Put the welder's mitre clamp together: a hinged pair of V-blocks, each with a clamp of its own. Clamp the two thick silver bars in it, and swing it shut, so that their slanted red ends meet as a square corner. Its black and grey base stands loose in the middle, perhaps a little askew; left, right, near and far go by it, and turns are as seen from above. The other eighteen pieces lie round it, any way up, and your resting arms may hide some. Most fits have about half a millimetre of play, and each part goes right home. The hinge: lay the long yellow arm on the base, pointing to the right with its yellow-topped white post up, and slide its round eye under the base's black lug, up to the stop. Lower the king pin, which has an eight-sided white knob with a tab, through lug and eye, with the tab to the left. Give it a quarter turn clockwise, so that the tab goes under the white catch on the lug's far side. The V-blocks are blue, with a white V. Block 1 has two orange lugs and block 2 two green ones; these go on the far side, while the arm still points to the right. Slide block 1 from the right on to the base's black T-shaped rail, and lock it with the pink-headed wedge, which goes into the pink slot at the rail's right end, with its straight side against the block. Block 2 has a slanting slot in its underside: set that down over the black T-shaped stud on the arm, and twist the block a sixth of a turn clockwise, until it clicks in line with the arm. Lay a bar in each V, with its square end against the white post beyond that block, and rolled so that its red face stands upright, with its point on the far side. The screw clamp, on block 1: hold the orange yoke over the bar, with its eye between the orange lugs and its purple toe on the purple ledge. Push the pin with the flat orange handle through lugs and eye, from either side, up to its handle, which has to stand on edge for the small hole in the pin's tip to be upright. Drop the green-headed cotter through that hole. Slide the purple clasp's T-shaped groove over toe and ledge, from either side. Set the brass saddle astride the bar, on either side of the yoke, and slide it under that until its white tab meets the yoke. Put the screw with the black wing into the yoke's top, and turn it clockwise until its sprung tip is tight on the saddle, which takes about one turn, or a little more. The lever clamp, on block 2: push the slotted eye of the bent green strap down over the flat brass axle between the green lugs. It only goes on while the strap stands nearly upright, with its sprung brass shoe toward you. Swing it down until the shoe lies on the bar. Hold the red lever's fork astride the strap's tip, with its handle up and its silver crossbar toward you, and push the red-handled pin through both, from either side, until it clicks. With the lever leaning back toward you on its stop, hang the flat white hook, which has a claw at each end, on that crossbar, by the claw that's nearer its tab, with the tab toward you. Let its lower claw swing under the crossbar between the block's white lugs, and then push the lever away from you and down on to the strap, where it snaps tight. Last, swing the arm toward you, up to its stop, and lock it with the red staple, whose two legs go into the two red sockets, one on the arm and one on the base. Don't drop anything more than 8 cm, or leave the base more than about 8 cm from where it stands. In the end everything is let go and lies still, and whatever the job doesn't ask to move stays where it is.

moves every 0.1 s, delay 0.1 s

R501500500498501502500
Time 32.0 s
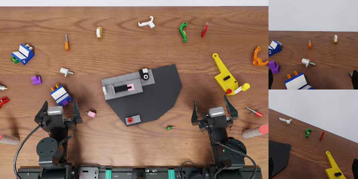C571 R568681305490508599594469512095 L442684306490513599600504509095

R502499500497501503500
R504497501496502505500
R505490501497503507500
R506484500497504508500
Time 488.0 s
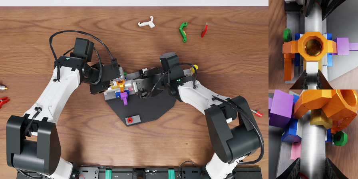C571 R505711331424562519481450585030 L484700326549586511521501402012

R499499498
R499499498
R499499498
R499499498
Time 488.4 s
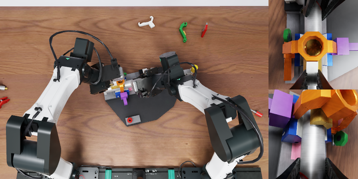C571 R505711331424562519481450585030 L484700326549586511521501402012

R499499498
R499498498
R499498498
R499498498
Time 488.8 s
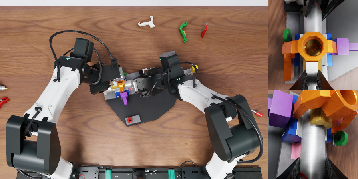C571 R505711331423562518481451585030 L484700326549586511521501402012

R499498498
R499498498
R499498498
R499498498
R499498498
R499498498
R498498498
R499498498
R499498498
R499499498
R499499498
R499499498
R499499498
R499499498
R499499498
R500500499 L500502499499500501490
R500501499 L500503498499499502490
R501503499499500500490 L500505498498499503490
R502504499 L500507497498498503490
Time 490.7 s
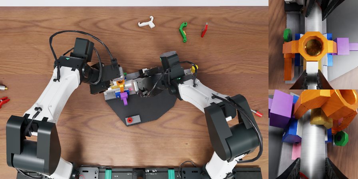C571 R505711331423561517481452585030 L484700326549586511521501402012

R501504499 L500507497498498503490
R501504499 L500507497498499503490
R501504499 L500506497498499503490
R501504499 L500506497498499503490
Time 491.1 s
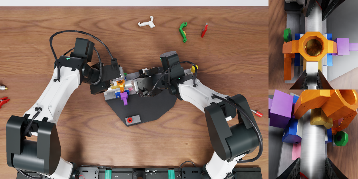C571 R505711331422561517481452585030 L485700326549586511522501402012

R501504499 L500506497498499503490
R501504499 L500506497498499503490
R501504499 L500506497498499503490
R501503499 L500506497498500503490
R501503499 L500506498
R501503499 L500506498
R501503499 L500506498
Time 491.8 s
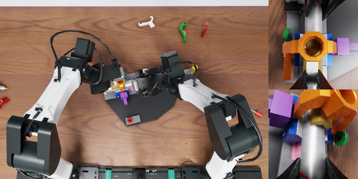C571 R505711331422561517481452585030 L485700326548587512522501402012

R501503499 L500506498
R502503499 L500506498
R501503499 L500506498
R501503499 L500506498
R501503499 L499506498
R501503499 L499506498
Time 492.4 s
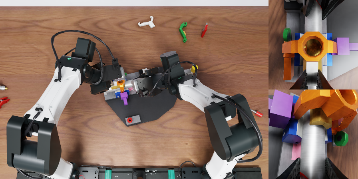C571 R505711331422561517481452585030 L485700326547587512522501402012

R501503499 L499505498
R501503499 L499505498
R501503499 L499505498
R501503499 L499505498
R501503499 L499505498
R501503499 L499505498
R501503499 L499505498
R501503499 L499505499
R501503499 L499505499499499500532
R501503499 L500505499499499500532
R501503499 L499505498498499500522
R501503499 L498505499
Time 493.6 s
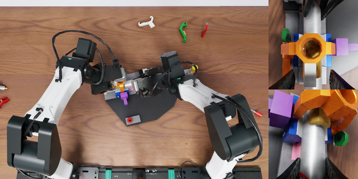C571 R505711331422560517481451585030 L485700325547588511521501402043

R501502499 L497505499
R501502499 L497505499
R501502499499500499533 L497504499
R501503499499500499533 L497504499
R501502500500500499525 L497504499
R501497502 L497504499
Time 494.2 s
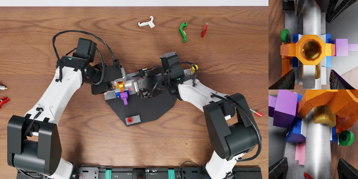C571 R505713330422561515480454586061 L485701325547588511521501402043

R500494503 L497504499
R500494504 L498504499
R502486504 L494497499499499500500
R504478504 L491489498
R507464506504501501500 L485478501500498500500
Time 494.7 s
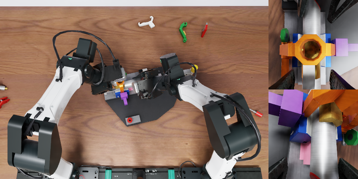C571 R506714329423562514480456587061 L485701325547588509521499402043

R509448511507502502500 L479467508503496500500
R515440517508504502500 L476467516504492500500
R520436527510507503500 L475472518503490501500
R523436534511508503500 L475477517501488501500
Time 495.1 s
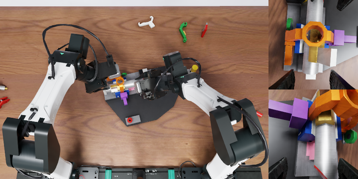C571 R510707327424564512481461590061 L479695326546589509528495404043

R528438536512510502523 L474482516499485502500
R531442535512511502523 L473486515498484502500
R535445535512512501511 L472490514496483503500
R525453528511509501500 L478493511497487503500
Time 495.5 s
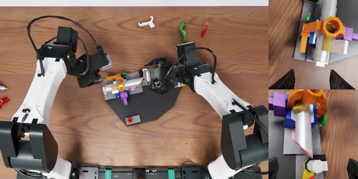C571 R519698334426564520491460591084 L472690330544589513541492409043

R527453527511509501511 L475493511497485503500
R532453526510510500511 L471491510495483503500
R532453526511510500505 L471491510496483503500
R527453523512508500500 L468491510496480503500
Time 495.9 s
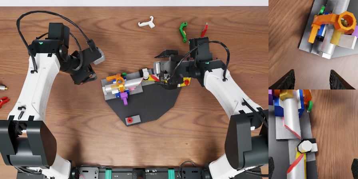C571 R528694339428564527499461592094 L466688332541590514554488417043

R522454519511507500500 L465490508494478503500
R517459516511505500500 L461490508493475503500
R511461514511504500500 L459490508493474503500
R507464511511502500500 L460491505493474503500
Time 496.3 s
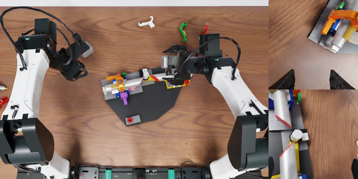C571 R532692341429564530503460592094 L457685333537592515571483432043

R505465510511502500500 L460491504493473504500
R506465511511502499500 L461492503493473504500
R506465510510502499500 L461492502493473504500
R506465511510502499500 L471495501495480503500
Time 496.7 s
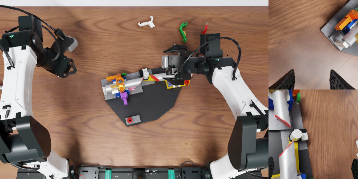C571 R532692341429564530503460592094 L446683334532593517586479454043

R506465511511502500500 L473496500496482503500
R506465512511502500500 L474496499496483503500
R506466511511502500500 L473495500496483503500
R506466511511502500500 L477496501497487503500
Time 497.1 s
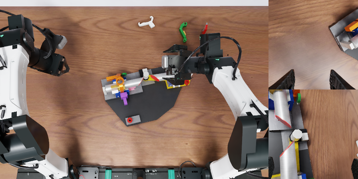C571 R532691341429564530503460592094 L441682334528594517593478470043

R506466511511502499500 L480497500497488503500
R506466511511502499500 L481497499497489503500
R506466511511502499500 L481497499498489503500
R506466511511503499500 L480497500498490503500
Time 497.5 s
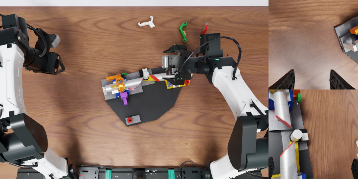C571 R532691341429564530503460592094 L437682334527595517595477480043

R506466511511503500500 L481497499498490503500
R505471510509502499500 L481497499498490503500
R506478510507502499500 L483497499499492503500
R506481509506502499500 L486497500499494503500
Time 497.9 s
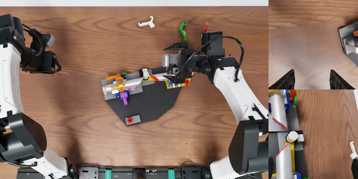C571 R532687342429562533503456590094 L435681334525595517596477488043

R506483508506503499500 L488497500499496503500
R505483507505502499500 L489497500500497503500
R505483507505502499500 L490498500500498503500
R505483507506502499500 L490498500500498503500
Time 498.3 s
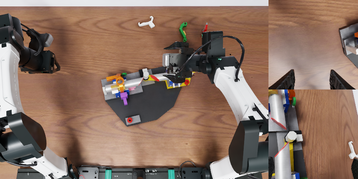C571 R532687342429562533503456590094 L434681334525595517597476490043

R505483508506502499500 L490498499500498503500
R505483507505502499500 L490498499500498503500
R505483507505502499500 L490498499500498503500
R505483507506502499500 L490498499500498503500
R505483508506502499500 L490498499500498503500
R505483507505502499500 L490498499500498503500
R505483507505502499500 L490498499500498503500
R505483508506502499500 L492498499500498503500
R505483508506502499500 L495498500
R505483507505502499500 L497498500
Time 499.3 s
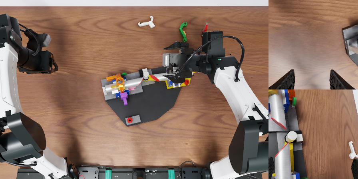C571 R532687342429562533503456590094 L432681333523596517597478491043

R505483507505502499500 L498498500
R505483508506502499500 L499498500
R505483508506502499500
R505483507505502499500
R505483507505502499500
R505483508506502499500
R505483508506502499500
R505483507506502499500
R505483507505502499500
R505483508505502499500
R505483508506502499500 L490498499498493500500
R505483508506502499500 L480498498496485500500
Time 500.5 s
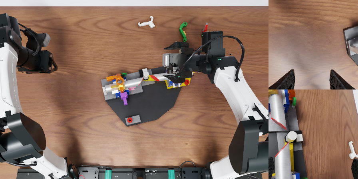C571 R532687342429562533503456590094 L431680333522596517598479493043

R505483507505502499500 L472500498495478501500
R505483507505502499500 L470504497493476501500
R505483507506502499500 L471506497492475500500
R505483507506502499500 L471506498493475500500
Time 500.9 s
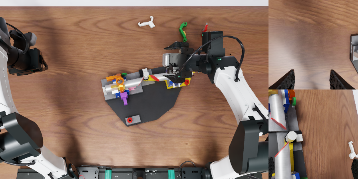C571 R532687342429562533503456590094 L422679332517597517597480517043

R505483507505502499500 L470507499493474500500
R505483507505502499500 L470507498493474500500
R505483507506502499500 L469509499493474500500
R505483507506502499500 L468510499493474500500
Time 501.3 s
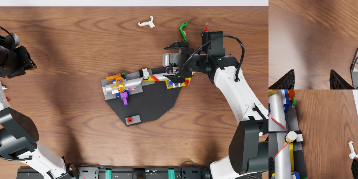C571 R532687342429562533503456590094 L411680332512598516588482543043

R505483507505502499500 L467512499493473500500
R505483507505502499500 L467513499493473500500
R505483507506502499500 L466514499493473501500
R505483507506502499500 L465515500494474501500
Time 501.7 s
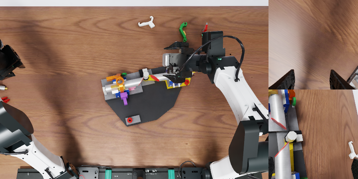C571 R532687342429562533503456590094 L400682332508599513573485566043

R505483507505502499500 L463518500494474501500
R505483507505502499500 L462520499493473500500
R505483507506502499500 L461523498493473500500
R505483508506502499500 L460525499494474501500
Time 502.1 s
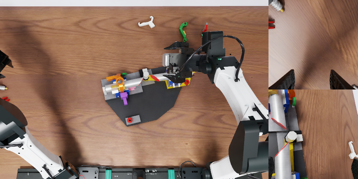C571 R532687342429562533503456590094 L387687333504599511552489584043

R505483507505502499500 L473519498495481501500
R505483507505502499500 L474520498495482501500
R505483508506502499500 L471522500495482501500
R505483508506502499500 L474522499495484500500
